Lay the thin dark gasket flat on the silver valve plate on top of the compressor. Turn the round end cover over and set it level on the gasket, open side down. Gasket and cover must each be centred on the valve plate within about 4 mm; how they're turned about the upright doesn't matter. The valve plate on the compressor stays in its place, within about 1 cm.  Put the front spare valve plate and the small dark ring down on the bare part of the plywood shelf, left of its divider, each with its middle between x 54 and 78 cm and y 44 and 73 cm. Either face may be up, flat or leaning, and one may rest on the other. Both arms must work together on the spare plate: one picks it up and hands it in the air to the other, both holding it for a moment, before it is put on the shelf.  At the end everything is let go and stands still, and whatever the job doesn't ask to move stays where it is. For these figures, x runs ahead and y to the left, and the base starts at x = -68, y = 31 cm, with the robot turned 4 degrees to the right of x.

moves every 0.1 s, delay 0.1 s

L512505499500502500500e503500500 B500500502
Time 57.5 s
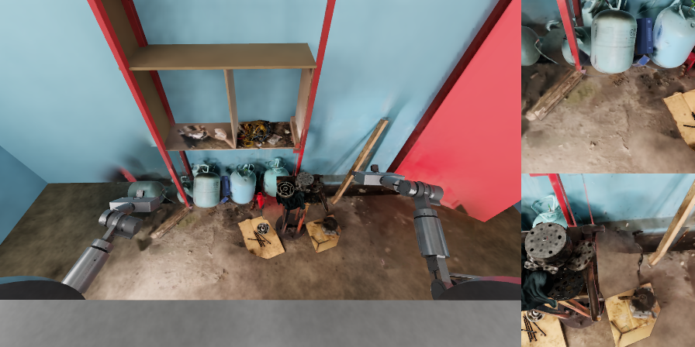C550 R625696419497565576600505500096e633663281 L366715395498568573600500502096e366665258 E500550

L545517495498508500500e511501500
L587531488497515500500e521501499
L624539477497522499500e529501499
L651540462497527499500e536500498
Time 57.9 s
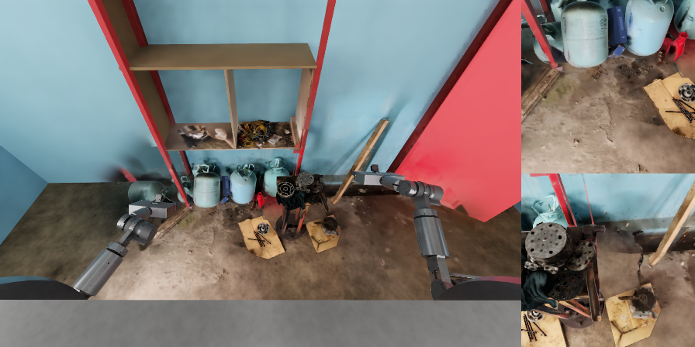C550 R625696419497565576600505500096e633663281 L393725391510570571599500486096e373666257 E500550

L665535447498530499500e541499497
L596518465499518499500e525499498
L594511458500518499500e525498498
L635512433502527499500e536495496
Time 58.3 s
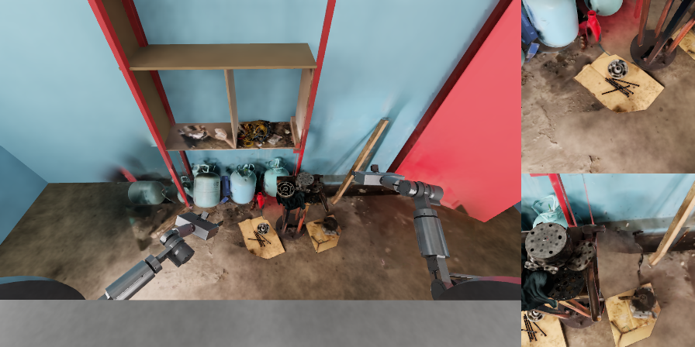C550 R625696419497565576600505500096e633663281 L448737374535571561588498452096e386665256 E500550

L640506420503529498500e540493495
L614499426503525498500e534493495
L583496441503519499500e526494496
L548496464502511499500e516496498
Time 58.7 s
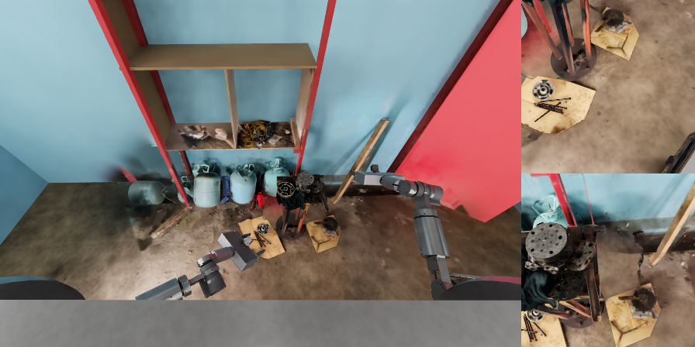C550 R625696419497565576600505500096e633663281 L500739344557568546563499423096e400663255 E500550

L517498486501504499500e506498499
L503499497
hold
hold
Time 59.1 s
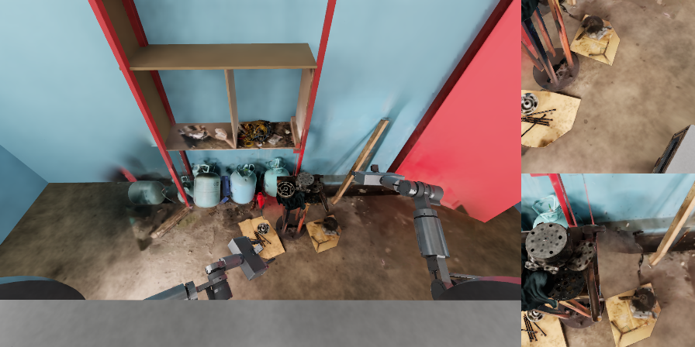C550 R625696419497565576600505500096e633663281 L508738338561567544558500419096e403662254 E500550

hold
R495505497e498501497
R482520489499497499500e493503488
R465539476499494498500e486506476
R448555462498491497500e479507464
R434566447497489497500e474506454
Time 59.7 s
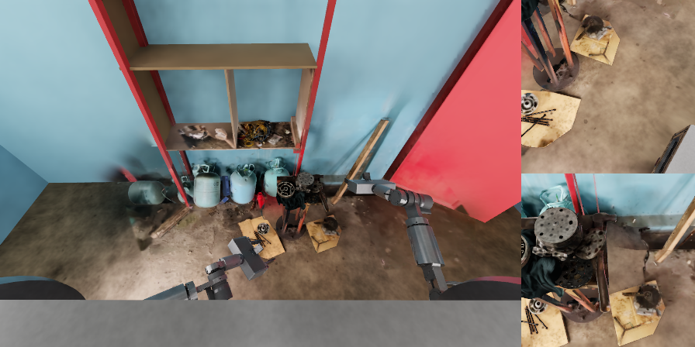C550 R615707412494565576600503506096e628664273 L508738338561567544558500419096e403662254 E500550

R425570432498488498500e471503446
R418569417498488498500e470499439
R414563406498488499500e469494437
R414553398498488499500e469488437
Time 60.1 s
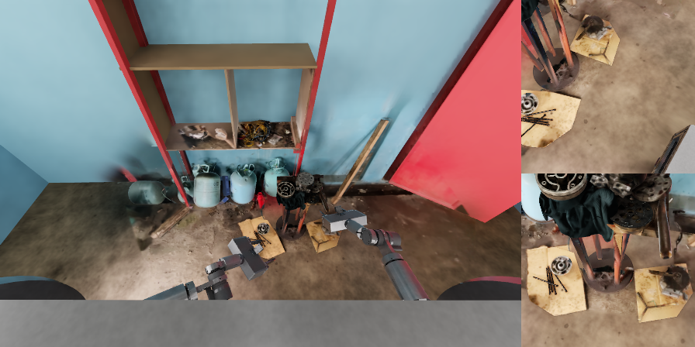C550 R583735382483567572597499523096e617664251 L508738338561567544558500419096e403662254 E500550

R418541395498489500500e471484439
R424527399499490501500e473480444
R434516408500492501500e476479451
R446507423500494501500e481480461
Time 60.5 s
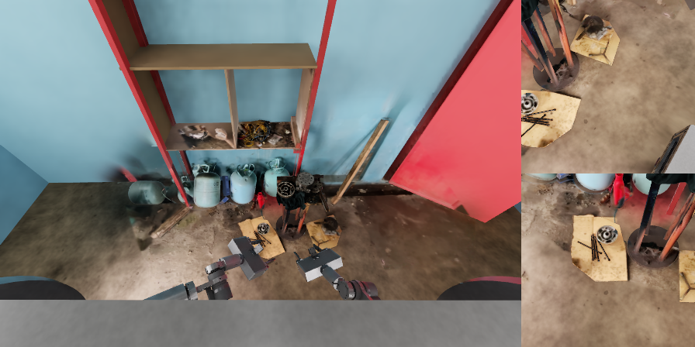C550 R550750339472567569592499538096e605658226 L508738338561567544558500419096e403662254 E500550

R460502442499496501500e486484472
R477500466e492490484
R491500487e499497494
R498500498
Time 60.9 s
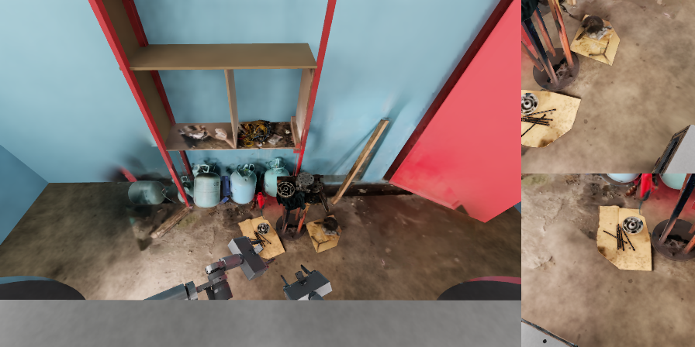C550 R536751319468567567590500543096e599652215 L508738338561567544558500419096e403662254 E500550

hold
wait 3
B505500498
B510500496
B515501495
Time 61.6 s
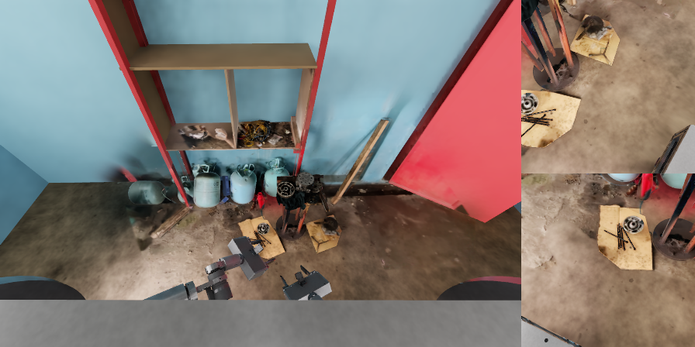C550 R536751319468567567590500543096e599652215 L508738338561567544558500419096e403662255 E500550

B519501495
B520501495
B521501494
B521502494
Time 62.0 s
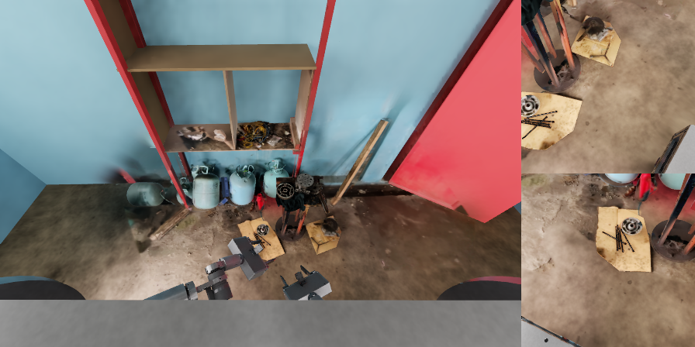C551 R532757317468567567590500543096e596658214 L504744336560567544559500419096e400668252 E500550

B521502494
B521502494
B521502493
B521502493
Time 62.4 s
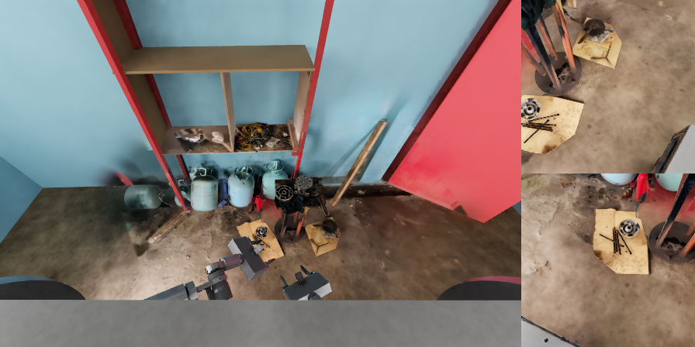C551 R534757312469567567591500542096e596658207 L507744332561567543557500418096e401668249 E500550

B522502493
B522503493
B522503494
B522503494
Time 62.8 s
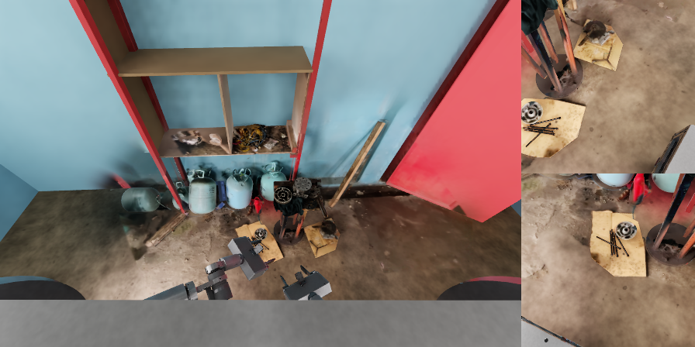C551 R539758317470567568592500540096e599659211 L512745337562567542556500417096e405669256 E500550

B521503494
B521503494
B521503493
B521503493
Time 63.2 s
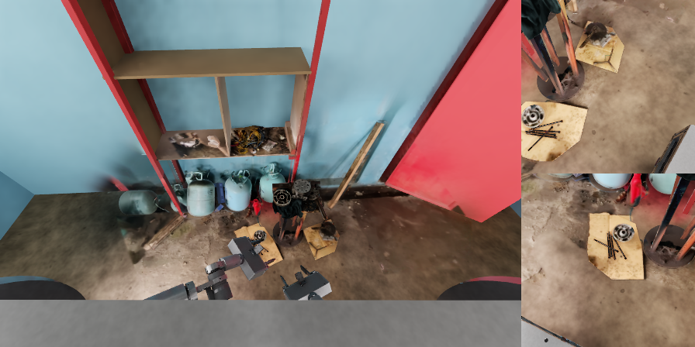C550 R534755317469567567591500542096e596656213 L507742337561567543558500418096e401666254 E500550

B521503493
B521503493
B521503493
B521503494
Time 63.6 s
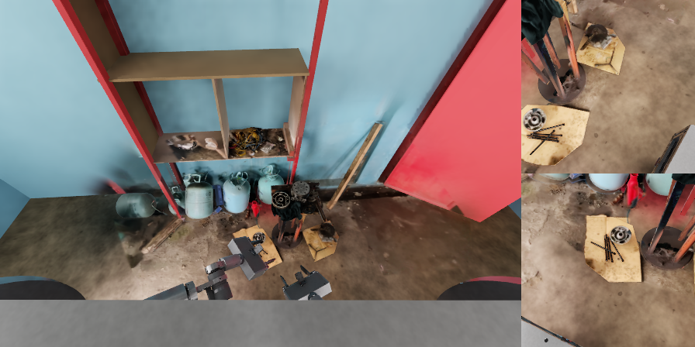C551 R534757317470567567591500541096e596658212 L507744337561567542557500418096e401668255 E500550

B521503494
B521503493
B521503493
B521503494
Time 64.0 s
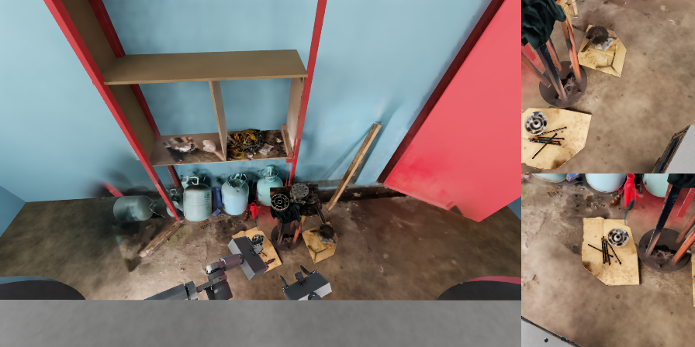C551 R532757316469567567591500543096e595658212 L504744335561567543558500418096e399668252 E500550

B522503494
B522503494
B522503493
B521503493
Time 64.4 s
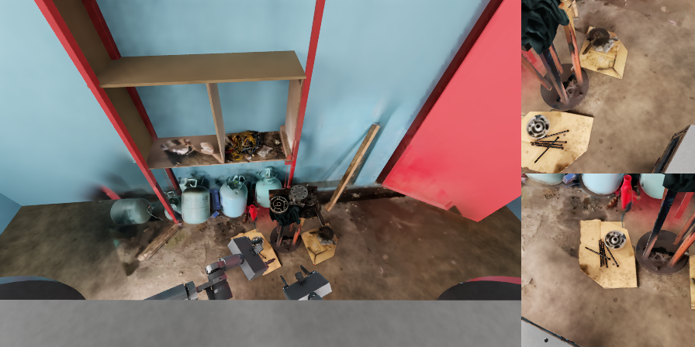C551 R529757319469567567591500542096e591657214 L501743338561567543557500418096e395668256 E500550

B521503493
B521503493
B521503494
B521502494
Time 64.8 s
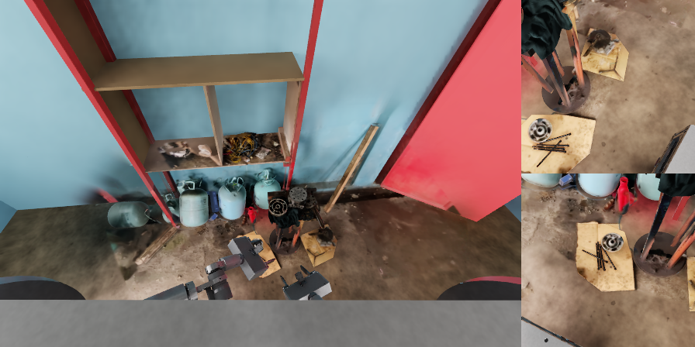C550 R528757317470567567591500541096e589657212 L501743337561567543557500418096e394668255 E500550

B521502494
B521502494
B521502493
B521502493
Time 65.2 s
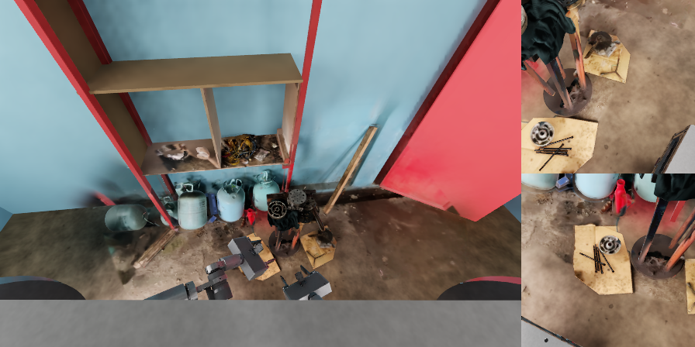C550 R532756318470567567591500541096e593656213 L505743338561567543557500418096e398667256 E500550

B521502493
B522501493
B522501494
B522501494
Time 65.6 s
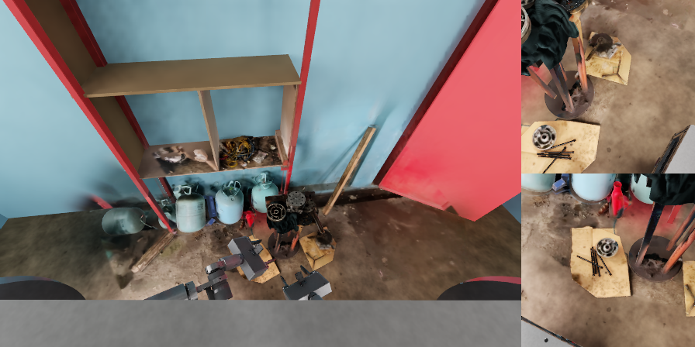C550 R532757318469567567591500542096e595657213 L505743338561567543557500418096e399668255 E500550

B522501494
B521501493
B521500493
B521500493
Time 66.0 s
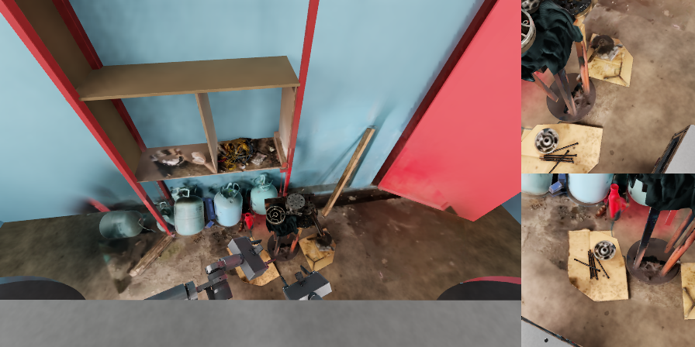C550 R532759317470567568591500540096e593659212 L505745337562567542556500417096e398669256 E500550

B521500493
B522499494
B522499494
B522499493
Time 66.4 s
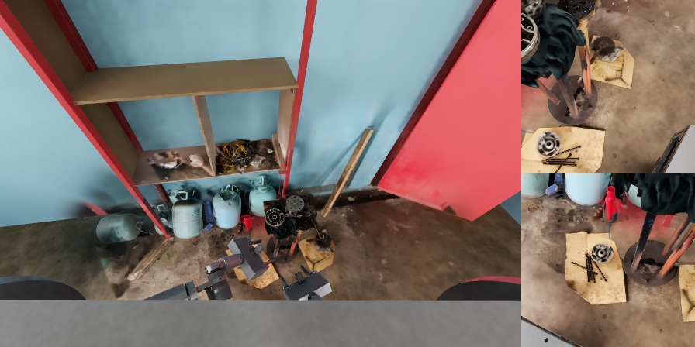C550 R535754320470567567591500541096e596654215 L508740340561567542557500418096e401664258 E500550

B522499493
B522499493
B521499494
B521499494
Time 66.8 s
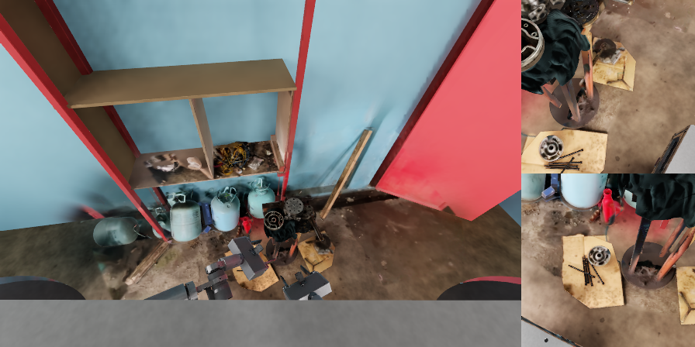C550 R533755318469567567591500542096e595656213 L505742338561567543557500418096e399666255 E500550

B521499494
B521499494
B522499493
B522499493
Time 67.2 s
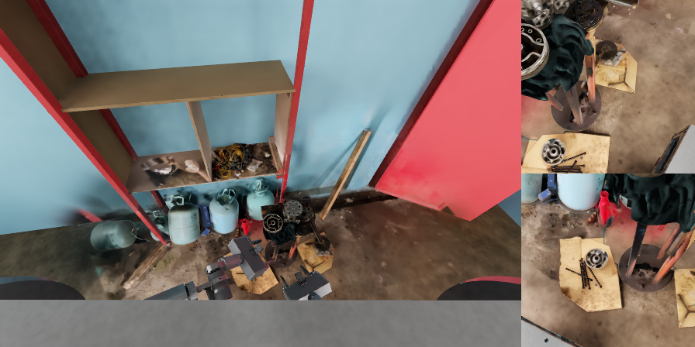C550 R533751320470567568591500540096e593652214 L506738340562567542556500417096e399662259 E500550

B522499493
B522499493
B522499493
B522499494
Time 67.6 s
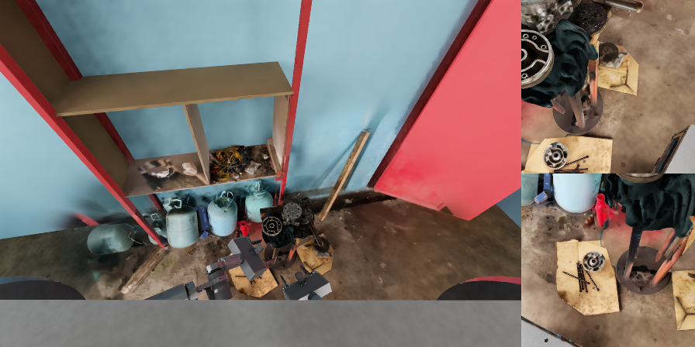C550 R537759318469567567591500542096e600659214 L510745338561567543558500418096e405669254 E500550

B522499494
B521500494
B521500493
B521499493
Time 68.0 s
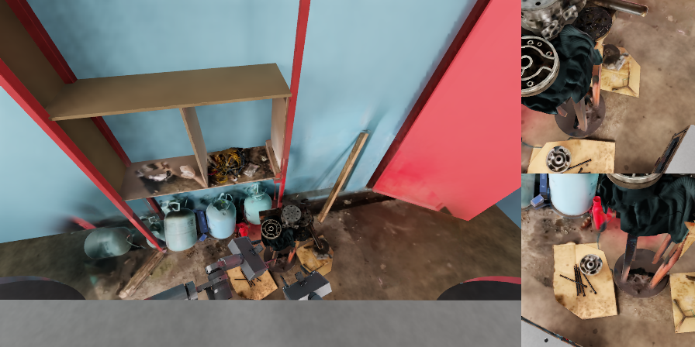C551 R532757316469567567591500542096e594657212 L505743336561567543557500418096e399668254 E500550

B521499493
B522499493
B522499494
B522499494
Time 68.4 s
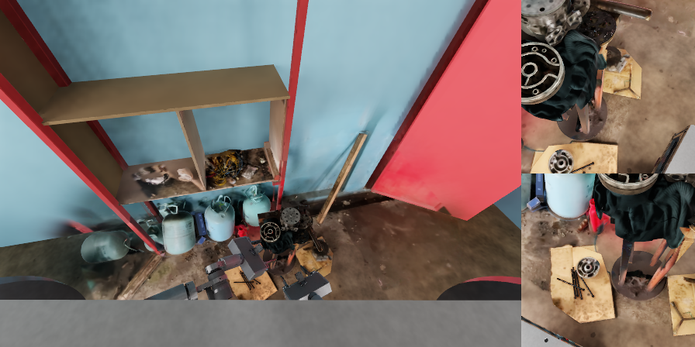C550 R535754320469567567591500542096e597655215 L508741339561567543557500418096e402665257 E500550

B522499494
B522499493
B522499493
B522499493
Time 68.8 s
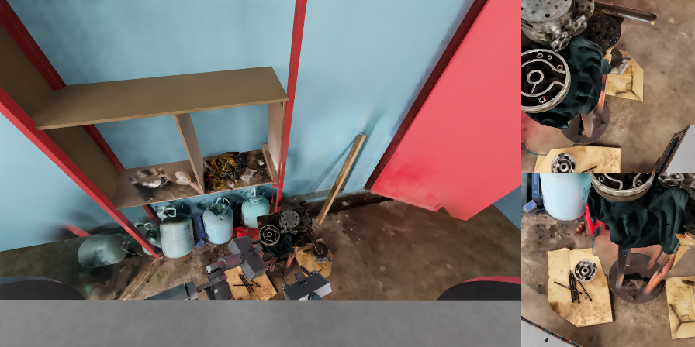C550 R534756323470567568591500541096e595656217 L507742343562567542556500417096e401667261 E500550

B522499493
B522499494
B521500494
B521500494
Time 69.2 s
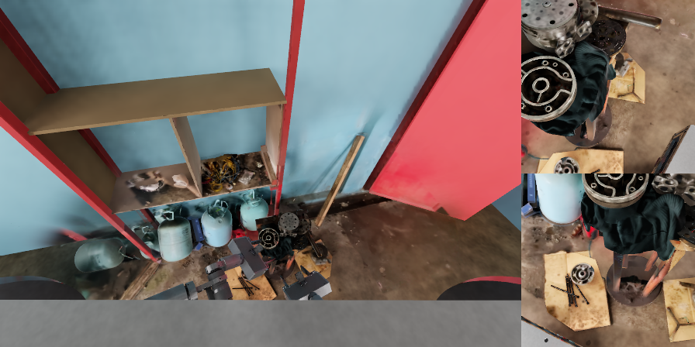C551 R528762313470567568591500541096e589662208 L501748334562567542556500417096e394673252 E500550

B521500494
B522499493
B522499493
B522499493
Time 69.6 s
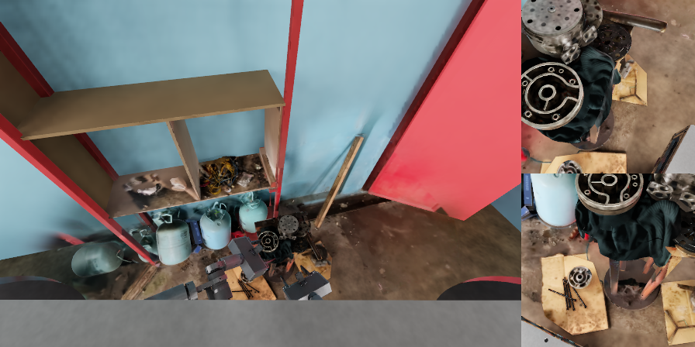C550 R534754319470567567591500541096e596654214 L507741338561567542557500418096e401665256 E500550

B522499493
B522499494
B522499494
B522499494
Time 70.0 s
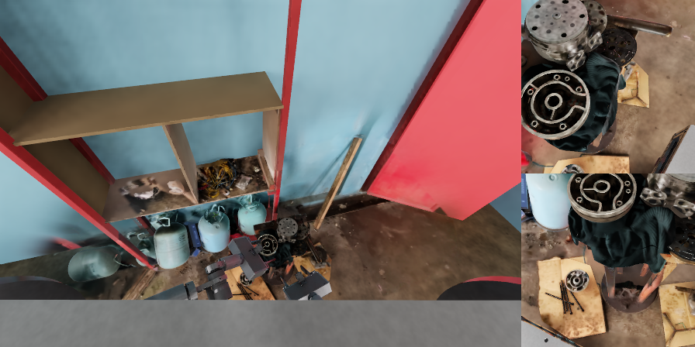C550 R530755323469567567591500542096e593656218 L503742342561567543557500418096e397666260 E500550

B522499493
B522499493
B522499493
B521499493
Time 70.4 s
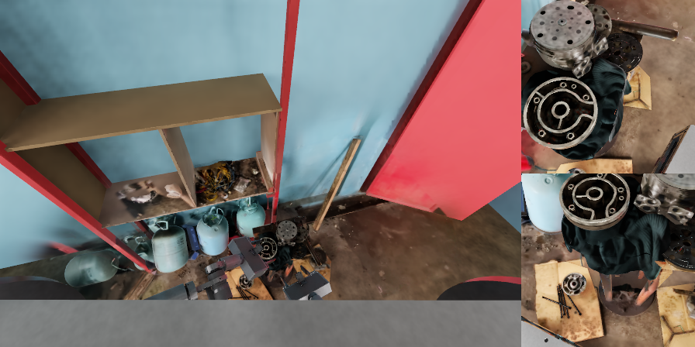C550 R532754317469567567591500542096e594655213 L504741337561567543557500418096e399665254 E500550

B521499494
B521500494
B522500494
B522500494
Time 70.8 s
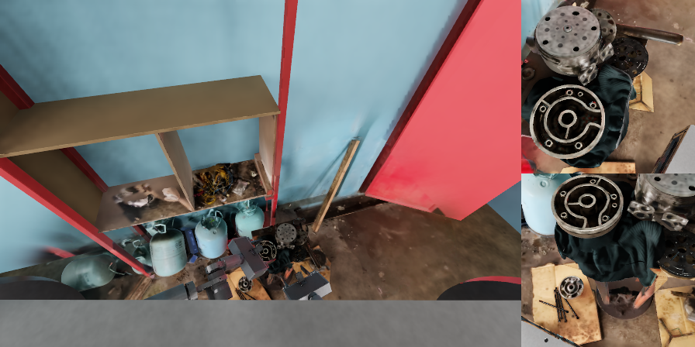C551 R533756317469567567591500542096e595656212 L506742336561567543557500418096e400666254 E500550

B522499493
B522499493
B522499493
B522499493
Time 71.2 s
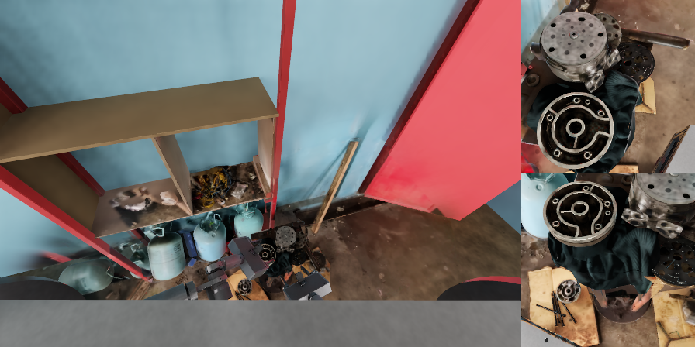C550 R536754319468567567590500543096e599654215 L508741338561567544558500419096e404665254 E500550

B522499494
B522499494
B522499494
B522500493
